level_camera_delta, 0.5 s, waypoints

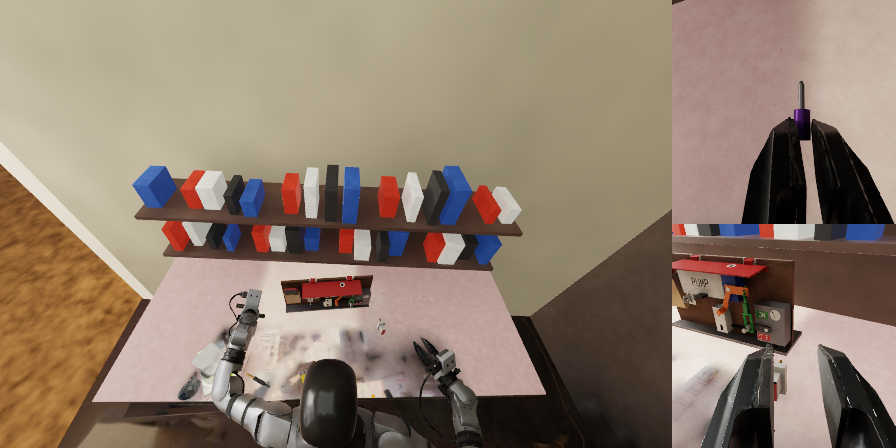R 292 837 292, -49 4 87, 87 1 49, 23. L -297 940 477, -17 56 81, 96 28 0, 8. Camera 1021, 2 72 70, 100 -3 0

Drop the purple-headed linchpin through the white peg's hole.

R500500500500500500501 L515460515519517521492
